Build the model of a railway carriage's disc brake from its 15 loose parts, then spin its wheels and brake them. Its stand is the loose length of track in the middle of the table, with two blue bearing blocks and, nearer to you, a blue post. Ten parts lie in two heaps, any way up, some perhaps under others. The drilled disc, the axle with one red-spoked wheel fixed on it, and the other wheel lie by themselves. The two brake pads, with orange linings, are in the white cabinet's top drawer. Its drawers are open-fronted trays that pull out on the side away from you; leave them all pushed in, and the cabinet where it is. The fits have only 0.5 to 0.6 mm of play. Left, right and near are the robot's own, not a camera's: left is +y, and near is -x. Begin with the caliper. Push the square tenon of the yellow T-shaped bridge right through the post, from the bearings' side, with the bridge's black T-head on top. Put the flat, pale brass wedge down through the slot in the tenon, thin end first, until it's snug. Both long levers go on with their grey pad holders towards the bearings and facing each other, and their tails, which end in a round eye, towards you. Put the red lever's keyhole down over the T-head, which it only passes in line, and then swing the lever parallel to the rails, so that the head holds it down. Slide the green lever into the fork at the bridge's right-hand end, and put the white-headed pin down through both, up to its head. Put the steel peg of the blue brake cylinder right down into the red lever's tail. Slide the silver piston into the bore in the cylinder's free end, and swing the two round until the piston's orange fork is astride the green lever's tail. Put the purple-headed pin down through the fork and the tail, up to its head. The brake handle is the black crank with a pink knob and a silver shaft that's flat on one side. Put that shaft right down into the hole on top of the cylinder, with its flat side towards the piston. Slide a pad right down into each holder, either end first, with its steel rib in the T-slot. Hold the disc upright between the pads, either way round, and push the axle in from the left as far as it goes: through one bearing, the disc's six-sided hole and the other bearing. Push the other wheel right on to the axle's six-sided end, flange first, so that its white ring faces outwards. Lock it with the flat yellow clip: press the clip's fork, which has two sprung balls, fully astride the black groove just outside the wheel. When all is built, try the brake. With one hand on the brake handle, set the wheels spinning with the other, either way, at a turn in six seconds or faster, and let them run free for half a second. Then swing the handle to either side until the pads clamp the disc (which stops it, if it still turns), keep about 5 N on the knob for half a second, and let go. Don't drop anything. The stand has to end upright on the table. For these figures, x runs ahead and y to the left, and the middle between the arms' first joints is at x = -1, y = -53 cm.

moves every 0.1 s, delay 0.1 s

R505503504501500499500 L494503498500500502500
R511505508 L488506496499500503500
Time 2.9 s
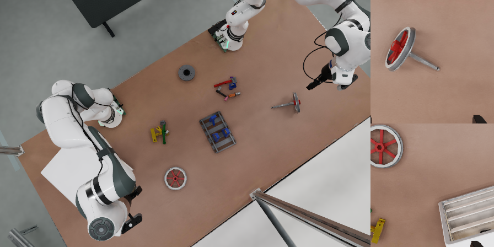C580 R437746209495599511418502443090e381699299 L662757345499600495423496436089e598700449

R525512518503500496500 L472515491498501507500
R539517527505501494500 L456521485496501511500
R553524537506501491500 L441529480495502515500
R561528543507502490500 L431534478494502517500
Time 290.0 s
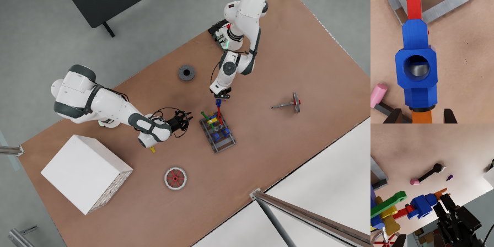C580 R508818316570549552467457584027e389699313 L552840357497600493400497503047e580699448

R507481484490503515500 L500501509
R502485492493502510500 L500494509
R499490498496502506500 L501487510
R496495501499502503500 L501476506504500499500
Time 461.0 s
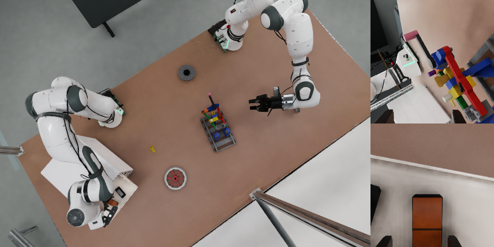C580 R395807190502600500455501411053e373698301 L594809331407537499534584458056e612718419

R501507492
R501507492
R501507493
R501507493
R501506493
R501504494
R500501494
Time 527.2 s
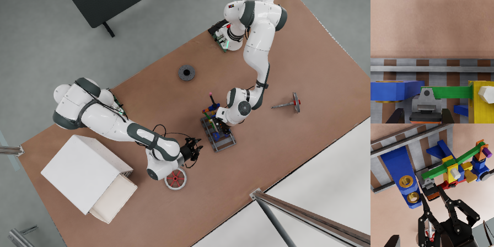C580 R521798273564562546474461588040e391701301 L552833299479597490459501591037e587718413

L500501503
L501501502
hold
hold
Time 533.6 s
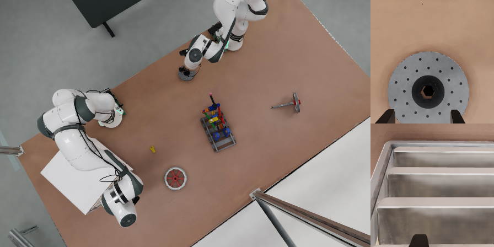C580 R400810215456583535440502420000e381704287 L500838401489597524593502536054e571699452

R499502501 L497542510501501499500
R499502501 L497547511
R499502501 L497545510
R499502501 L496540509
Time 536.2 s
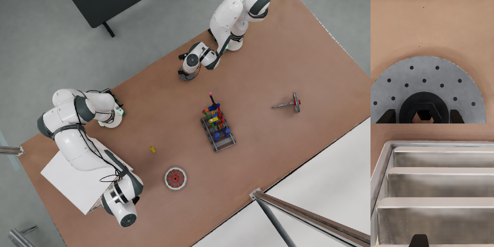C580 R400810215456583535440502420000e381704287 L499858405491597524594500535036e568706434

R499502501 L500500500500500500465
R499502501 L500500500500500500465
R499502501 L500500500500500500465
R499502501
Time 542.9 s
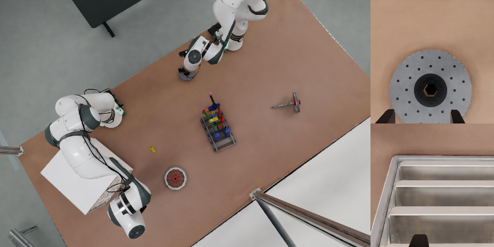C580 R411803207456582536440502420000e386709279 L500839399489596524594501535053e571700449

L499547516
L498544516
L498539514
L499529510
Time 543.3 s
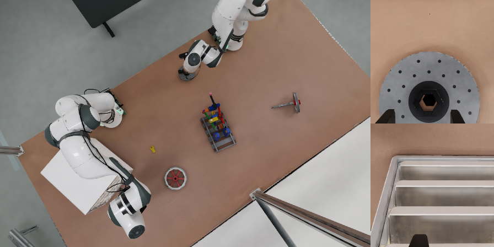C580 R411803207456582536440502420000e386709279 L498852403489596525594501534053e570703439

L501522508
L502514506
L503509505498500498500
L503505503498500498500
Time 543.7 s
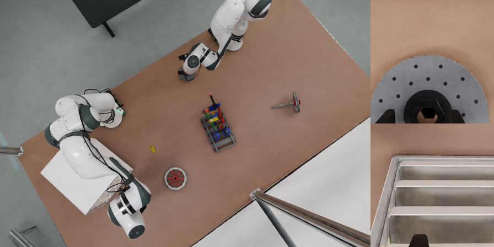C580 R411803207456582536440502420000e386709279 L498857404489596526594502535053e570706433

L503502503498500497500
L504502503498500497500
L504501503498500497500
L504501503498500497500
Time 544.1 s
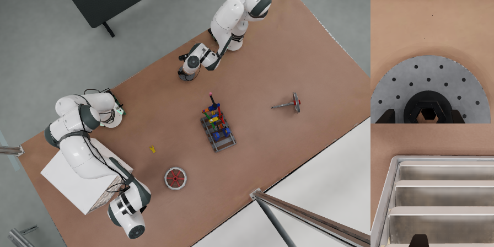C580 R411803207456582536440502420000e386709279 L498858404489596526594501535053e569706433

L503501503498500498500
L503501502
L503500501
L503500500
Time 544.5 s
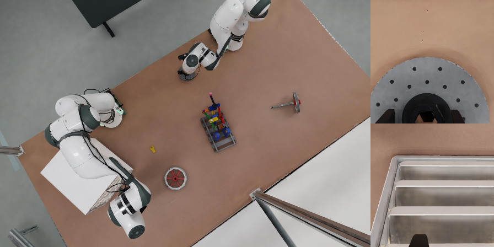C580 R411803207456582536440502420000e386709279 L498858405491596525594500535053e569706433

L503499499
L502498499
L502498499
L501498499
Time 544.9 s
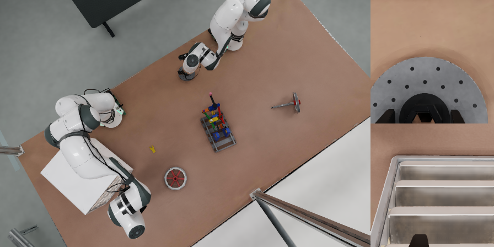C580 R411803207456582536440502420000e386709279 L498858405491596525594500535053e569706433

L501498499499500500460
L502498500499500500460
L502498500499500499460
L502498500500500499465
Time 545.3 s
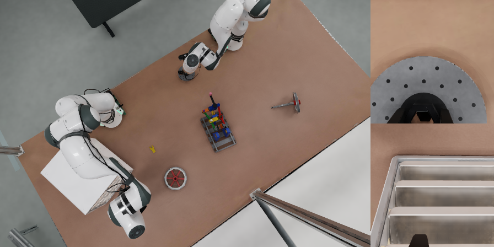C580 R411803207456582536440502420000e386709279 L498858405491597524594500535035e569706433

L501498500500500499465
L501498500500500500465
L501498500
L501498500
L500498500
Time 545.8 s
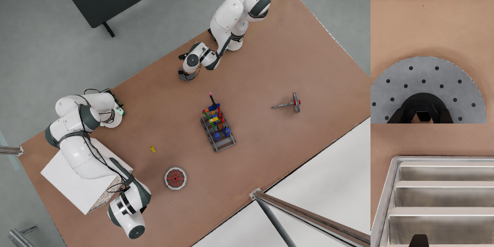C580 R411803207456582536440502420000e386709279 L499858405491597524594500535035e569706433

hold
hold
hold
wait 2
L500499501500500500519
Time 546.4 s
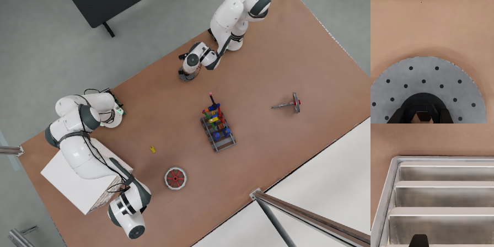C580 R411803207456582536440502420000e386709279 L499858405491597524594500535035e569706434

L500500500500500500519
L500500500500500500519
L500500500500500500512
L500499500
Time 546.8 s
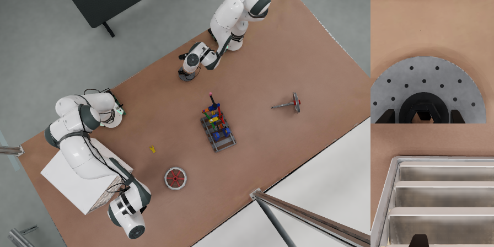C580 R411803207456582536440502420000e386709279 L499858404491597523594500535054e569706434

L500498500
L501492498
L501486497
L502473493
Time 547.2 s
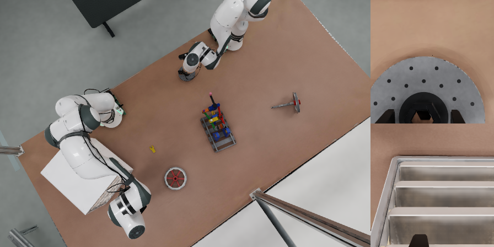C580 R411803207456582536440502420000e386709279 L499856404492597524594500535054e570704437

L503462490
L503453487
L503449485
L502455486
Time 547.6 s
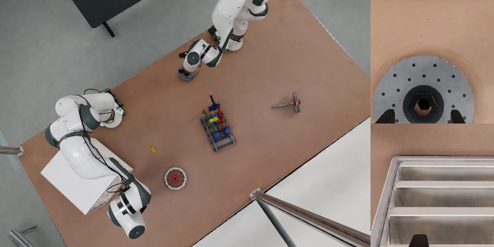C580 R411803207456582536440502420000e386709279 L501843402492597524593499536054e571701447

L501464489
L499478492
L497489495
L495496496502501503500
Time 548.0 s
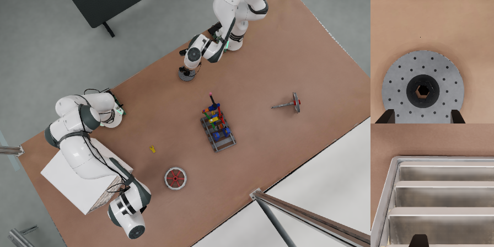C580 R411803207456582536440502420000e386709279 L502836400493597522593498536054e571699455

L494499496502501503500
L494499496502501503500
L494499496502501503500
L494499497502501503500
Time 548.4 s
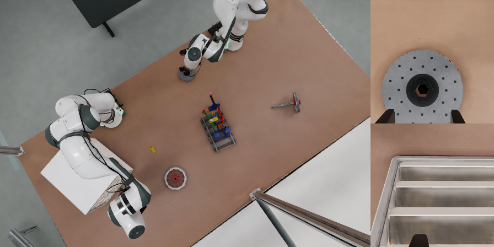C580 R411803207456582536440502420000e386709279 L502836400492597523594499535054e571698456

L494500498
L495501499
L496502500
L497503500
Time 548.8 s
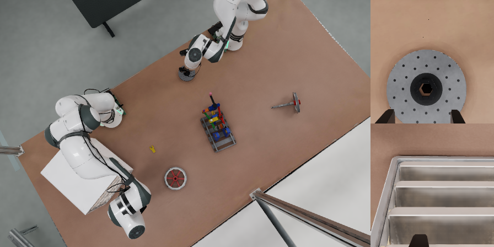C580 R411803207456582536440502420000e386709279 L501835399491597523594500535054e571699455

L498503500
L499502500
hold
hold
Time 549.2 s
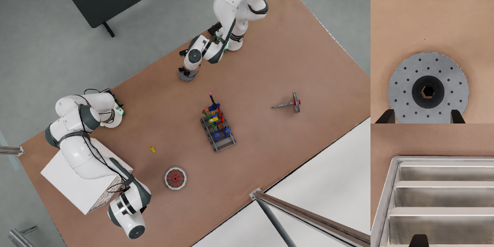C580 R411803207456582536440502420000e386709279 L500836400491596525594500535054e571699454

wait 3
L501504500
L500509501
L500521504
L499532506
L499543509
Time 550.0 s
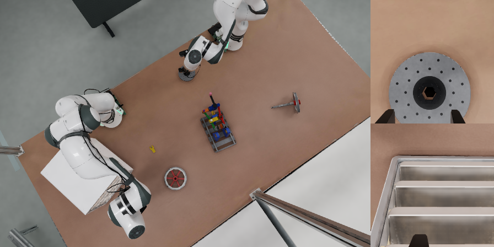C580 R411803207456582536440502420000e386709279 L500839400490596525594501535054e571700450

L498550512
L497547513
L496542512
L497532509
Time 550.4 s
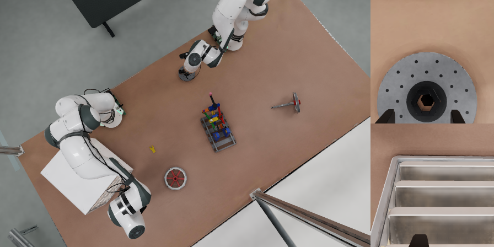C580 R411803207456582536440502420000e386709279 L499852403489596526594501534054e571703439

L499524507
L500516505498499498500
L500511503497499498500
L501507502497500498500
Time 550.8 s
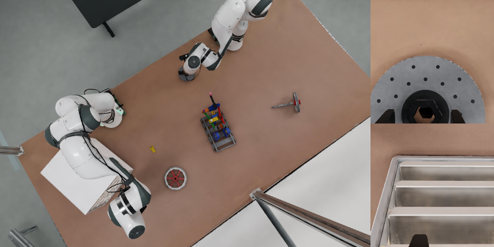C580 R411803207456582536440502420000e386709279 L499857404489596527594501535054e570706433

L501505502497500498500
L501504502497500498500
L501504501497500498500
L502504501497499498500
L502504501497499498500
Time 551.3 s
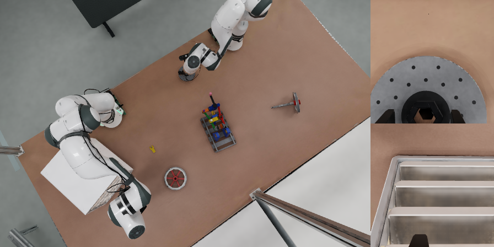C580 R411803207456582536440502420000e386709279 L498857404490596525594501534054e570706433

L502503502
L502503503
L502502502
hold
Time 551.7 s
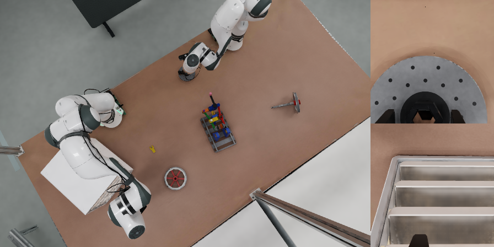C580 R411803207456582536440502420000e386709279 L499858405491597524594500535054e570706433

hold
hold
hold
hold
L500499500500500500460
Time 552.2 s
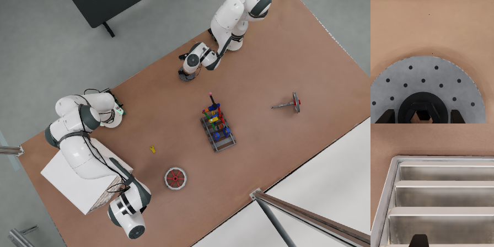C580 R411803207456582536440502420000e386709279 L499858404491597524594500535054e570706433

L500499500500500500460
L500499500500500500460
L500499500500500500465
L500499500500500500465
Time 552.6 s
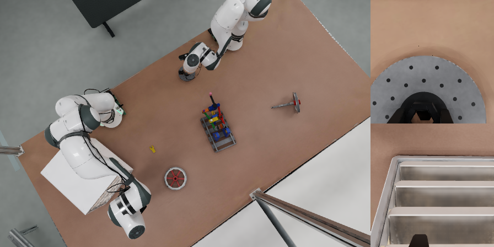C580 R411803207456582536440502420000e386709279 L499858404491597524594500535035e570706433

L500499500500500500465
hold
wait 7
L500499500500500500519
L500499500500500500519
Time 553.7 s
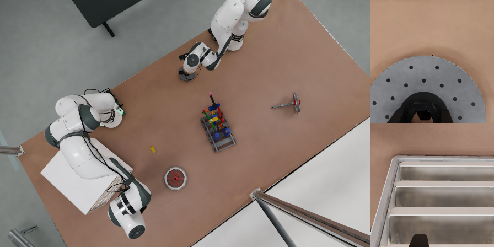C580 R411803207456582536440502420000e386709279 L499858404491597524594500535035e570706433

L500499500500500500519
L500500500500500500512
L500498499
L501496499
